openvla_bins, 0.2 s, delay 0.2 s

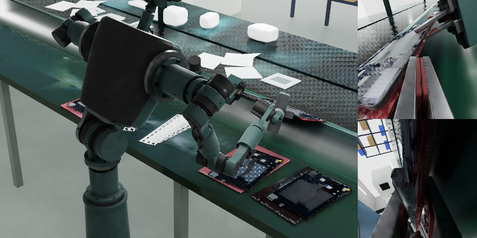R 408 -39 2341, 23 -13 97, -28 94 19, 9. L 306 -82 2395, 86 40 -31, -49 51 -70, 0. Base. Head 0 62. Camera 1126, 0 -88 -47

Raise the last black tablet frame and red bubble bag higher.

124 121 119 132 130 124 0 114 122 125 106 121 138 0 128 128 128 128 128
